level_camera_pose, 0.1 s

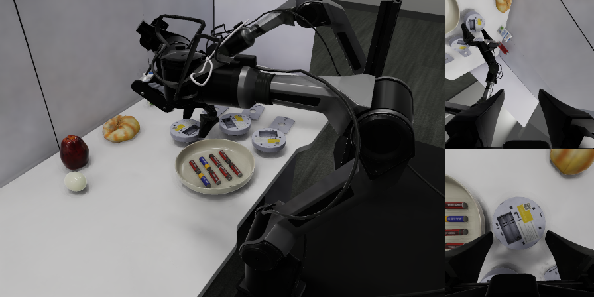R -86 607 919, -33 93 -17, -47 0 88, 99. L -93 262 664, -19 15 97, -75 -66 -4, 63. Camera 651, 0 60 80, 100 1 0
R478652480467593483453500588099 L477565416481515597425434496063

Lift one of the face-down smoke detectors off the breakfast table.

R475654478467593482453500588100 L478566418484513598420440495062
